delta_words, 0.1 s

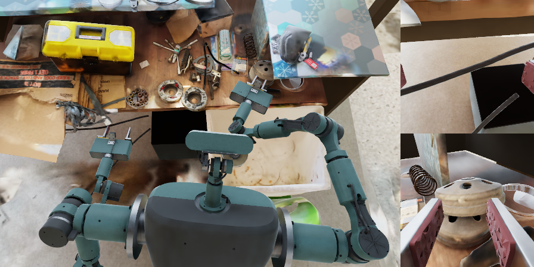R 259 1001 605, 45 26 86, 89 1 -46, 31. L -347 1130 434, 9 34 94, 100 -1 -9, 86. Camera 1100, 1 94 35, 100 -1 0

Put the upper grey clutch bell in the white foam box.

R right 24 down 1 away 40 tipaway 2 tipright 1 close 20
